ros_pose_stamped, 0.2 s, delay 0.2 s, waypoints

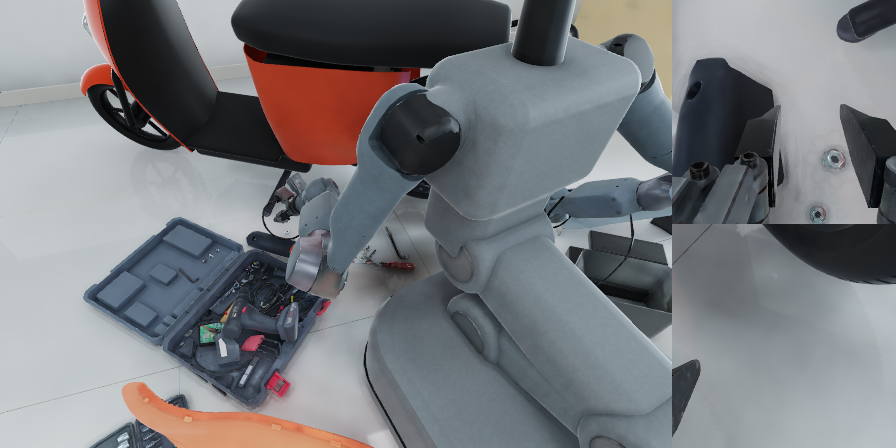R 290 -335 98, 76 22 -60, 28 -96 0, 101. L 544 284 97, 62 29 -73, 42 -91 0, 31. Camera -390 541 1033, 62 -32 -71, -46 -89 0
right_pose: {position: {x: 0.2896, y: -0.3350, z: 0.0977}, orientation: {x: -0.887, y: -0.127, z: -0.440, w: 0.063}}
right_gripper: {position: 0.1014}
left_pose: {position: {x: 0.5441, y: 0.2838, z: 0.0968}, orientation: {x: -0.909, y: -0.201, z: -0.358, w: 0.078}}
left_gripper: {position: 0.0313}

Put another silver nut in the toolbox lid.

left_pose: {position: {x: 0.5453, y: 0.2641, z: 0.0562}, orientation: {x: -0.912, y: -0.189, z: -0.356, w: 0.077}}
left_gripper: {position: 0.0312}
